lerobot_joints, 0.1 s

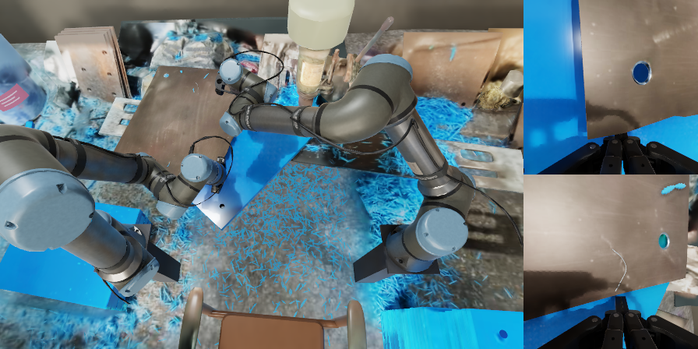R joints -31 -138 -72 -51 64 -22, 625 75 40, 46 -9 -88, 87 -17 47, 1. L joints -130 -95 -148 -7 99 -117, 254 153 32, 38 -7 -92, 90 -18 39, 1. Camera -228 -15 1005, 45 2 -89, 1 -100 -2
{"right_j1.pos": -31.1, "right_j2.pos": -138.3, "right_j3.pos": -71.9, "right_j4.pos": -51.2, "right_j5.pos": 64.2, "right_j6.pos": -22.1, "right_grip.pos": 1, "left_j1.pos": -129.5, "left_j2.pos": -95.2, "left_j3.pos": -147.9, "left_j4.pos": -6.5, "left_j5.pos": 99.1, "left_j6.pos": -116.6, "left_grip.pos": 1}

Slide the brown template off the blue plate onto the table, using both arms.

{"right_j1.pos": -31.1, "right_j2.pos": -139.0, "right_j3.pos": -70.8, "right_j4.pos": -51.6, "right_j5.pos": 64.3, "right_j6.pos": -22.2, "right_grip.pos": 0, "left_j1.pos": -129.3, "left_j2.pos": -95.3, "left_j3.pos": -147.6, "left_j4.pos": -6.9, "left_j5.pos": 99.2, "left_j6.pos": -116.7, "left_grip.pos": 0}
